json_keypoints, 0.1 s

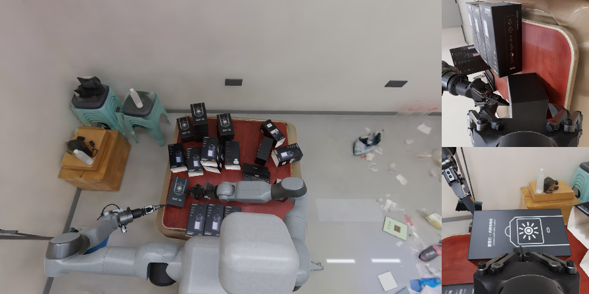R 378 255 78, 9 81 -58, 99 -11 1, 0. L 282 374 93, 42 -80 -43, 4 49 -87, 89. Camera 10 46 1368, 48 0 -88, 5 -100 2
{"right": {"points": [366.7, 158.6, 147.9, 368.1, 256.6, 77.9, 388.0, 254.4, 78.0]}, "left": {"points": [232.5, 469.5, 145.3, 284.8, 400.4, 46.1, 280.2, 346.8, 140.5]}}

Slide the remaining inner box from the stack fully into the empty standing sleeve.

{"right": {"points": [364.8, 144.6, 139.8, 366.3, 241.3, 68.1, 386.1, 239.0, 68.1]}, "left": {"points": [232.6, 469.6, 145.6, 284.6, 400.7, 45.9, 280.2, 346.7, 141.0]}}
